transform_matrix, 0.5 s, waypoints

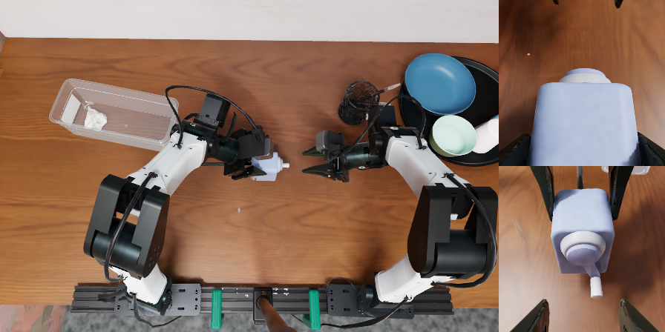R 313 -102 121, 4 88 -47, 100 -6 -2, 39. L 318 9 105, -2 -76 -65, -100 2 1, 57. Camera 32 43 895, 33 0 -94, 1 -100 1
right matrix: 0.046 0.998 0.039 0.313 0.472 -0.056 0.880 -0.102 0.880 -0.022 -0.474 0.121; gripper: 0.039
left matrix: -0.002 -1.000 -0.023 0.318 -0.652 0.019 -0.758 0.009 0.758 0.013 -0.652 0.105; gripper: 0.057

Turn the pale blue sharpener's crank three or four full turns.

right matrix: 0.024 0.999 0.031 0.322 0.523 -0.039 0.852 -0.087 0.852 -0.004 -0.523 0.121; gripper: 0.062
left matrix: -0.001 -1.000 -0.025 0.318 -0.654 0.020 -0.756 0.009 0.757 0.015 -0.654 0.064; gripper: 0.016
